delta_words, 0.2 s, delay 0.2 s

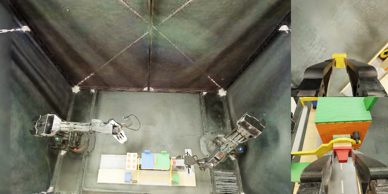R 177 1126 97, -87 49 4, 4 0 100, 30. L -161 1117 272, 16 98 13, 61 1 -79, 20. Camera 1240, 0 90 44, 100 0 0

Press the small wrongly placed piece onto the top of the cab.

R right 2 down 3 away 2 tipaway 0 close 30 L right 19 up 30 near 54 tipaway 2 cw 12 tipright 2 close 20
